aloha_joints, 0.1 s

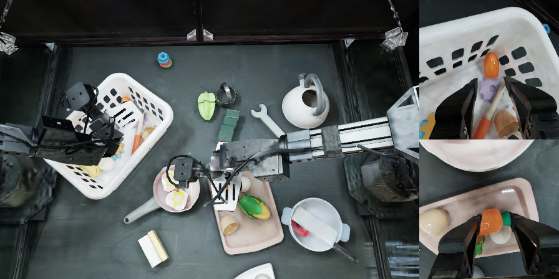R joints -1 20 13 5 57 2, -17 -66 26, -7 -1 -100, 99 -8 -7, 37. L joints 5 3 44 55 57 -158, 170 197 58, 69 4 -72, 42 -83 36, 37. Camera -111 -20 701, 30 -1 -95, -1 -100 0
[0.091, 0.059, 0.766, 0.961, 0.990, -2.751, 0.61, -0.014, 0.349, 0.230, 0.086, 0.989, 0.034, 0.59]

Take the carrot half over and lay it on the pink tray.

[0.098, 0.058, 0.772, 0.971, 0.992, -2.756, 0.59, -0.005, 0.368, 0.222, 0.091, 0.970, 0.031, 0.00]
